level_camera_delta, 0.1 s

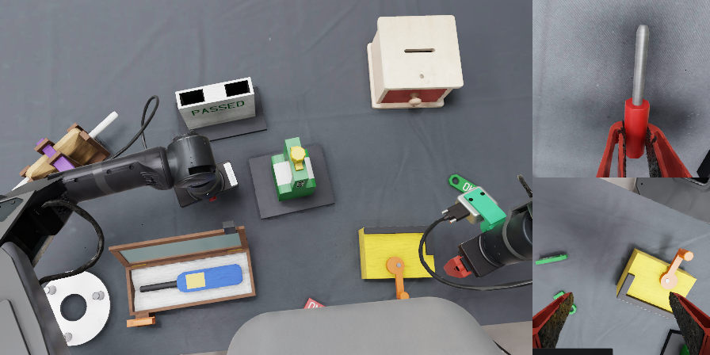R 333 734 38, 1 100 -8, -90 -3 -43, 98. L -107 881 164, 1 100 0, 93 0 36, 13. Camera 921, 0 98 22, 100 0 0

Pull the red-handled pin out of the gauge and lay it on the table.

R501501498 L500506500500500500487
